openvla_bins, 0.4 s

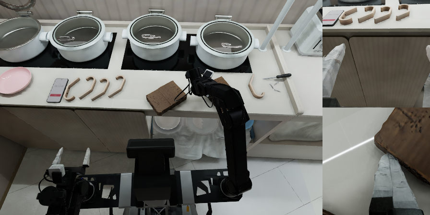R 230 -98 979, 34 -10 93, 86 43 -27, 0. L -353 176 731, -2 -84 54, 100 0 4, 99. Camera 834, -2 -50 -86

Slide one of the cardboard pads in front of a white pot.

158 110 138 128 128 128 0 128 128 128 128 128 128 255
